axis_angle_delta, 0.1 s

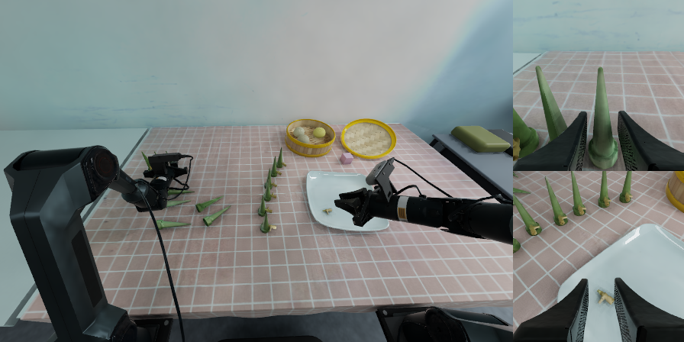R 281 -205 101, 59 54 -60, 67 -74 -1, 23. L 515 365 47, 97 13 -21, 12 -99 -5, 27. Camera 10 49 515, 69 -3 -72, -4 -100 0

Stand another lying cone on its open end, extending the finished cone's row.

right position: 0.0 0.0 0.0; rotation: 0.43 0.71 -0.56 0.1; gripper: 2.3
left position: -1.2 -0.1 0.3; rotation: 0.50 0.85 -0.18 2.7; gripper: 2.9
